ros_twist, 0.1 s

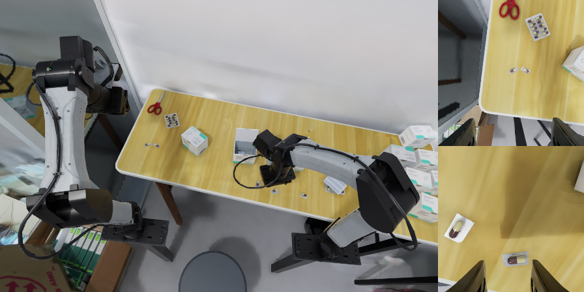R 197 -137 46, 4 -5 -100, 28 -96 6, 36. L 271 355 301, 44 -1 -90, 0 -100 2, 56. Camera -156 41 862, 51 2 -86, 9 -100 2

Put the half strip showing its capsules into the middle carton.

right_twist: {linear: {x: -0.033, y: -0.036, z: -0.035}, angular: {x: 0.04, y: 0.11, z: 0.11}}
right_gripper: {position: 0.035}
left_twist: {linear: {x: 0.000, y: 0.000, z: 0.000}, angular: {x: 0.00, y: 0.00, z: 0.00}}
left_gripper: {position: 0.056}
